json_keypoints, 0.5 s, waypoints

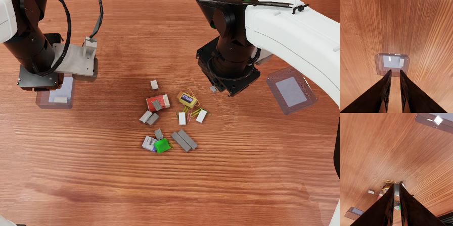R 336 -82 70, 4 4 -100, -79 -62 -6, 12. L 336 236 70, 6 -3 -100, -100 -4 -6, 20. Camera 12 15 701, 38 0 -92, 2 -100 1
{"right": {"points": [331.1, -87.1, 189.8, 348.5, -72.0, 70.9, 323.3, -91.8, 69.1]}, "left": {"points": [329.3, 240.2, 189.4, 316.0, 235.6, 68.5, 356.2, 237.3, 70.7]}}

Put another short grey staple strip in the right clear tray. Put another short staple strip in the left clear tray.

{"right": {"points": [323.3, -226.1, 193.6, 344.5, -218.0, 75.0, 321.0, -228.8, 72.9]}, "left": {"points": [353.6, 112.5, 196.8, 346.2, 92.1, 76.8, 379.5, 120.0, 77.9]}}
